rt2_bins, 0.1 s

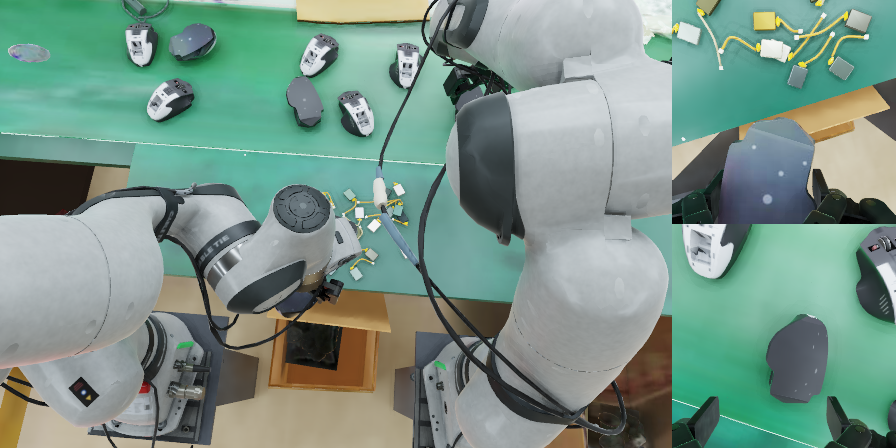R 550 -289 115, 1 4 -100, 31 -95 -3, 88. L 124 27 93, -11 5 -99, -31 -95 -2, 73. Camera -28 -47 975, 31 2 -95, 8 -100 0

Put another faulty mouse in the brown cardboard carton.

0 128 128 125 129 128 128 3 111 124 112 123 127 109 128
